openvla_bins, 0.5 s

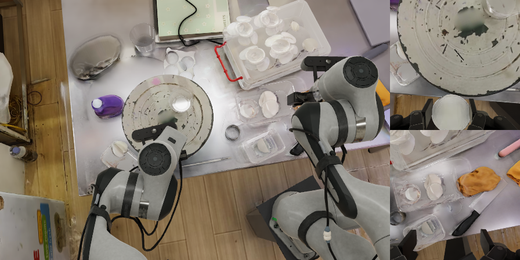R 334 -75 1085, 2 11 99, 100 2 -2, 89. L -93 93 1130, -3 8 100, 97 -23 4, 56. Camera 1302, 0 -23 -97

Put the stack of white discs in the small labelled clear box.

164 111 113 141 130 144 255 170 118 130 128 127 123 156
